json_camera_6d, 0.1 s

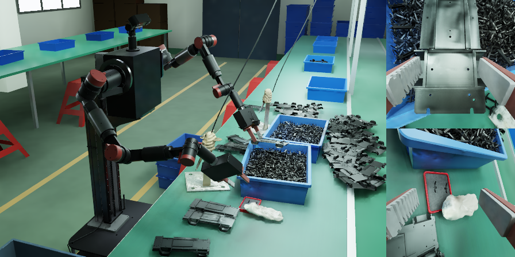R 190 219 1638, 67 56 49, 72 -32 -62, 69. L 322 47 1994, 46 88 -14, -56 16 -81, 64. Camera 894, 0 -94 -34
{"right": {"position": [0.190, 0.219, 1.638], "rotation": [0.187, -0.765, 0.616, 0.718, -0.321, -0.617], "gripper": 0.069}, "left": {"position": [0.322, 0.047, 1.994], "rotation": [0.689, -0.455, -0.564, -0.559, 0.160, -0.813], "gripper": 0.064}}

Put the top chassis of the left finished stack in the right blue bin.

{"right": {"position": [0.190, 0.219, 1.638], "rotation": [0.187, -0.765, 0.617, 0.718, -0.322, -0.617], "gripper": 0.070}, "left": {"position": [0.328, 0.075, 1.944], "rotation": [0.705, -0.456, -0.543, -0.530, 0.172, -0.831], "gripper": 0.042}}
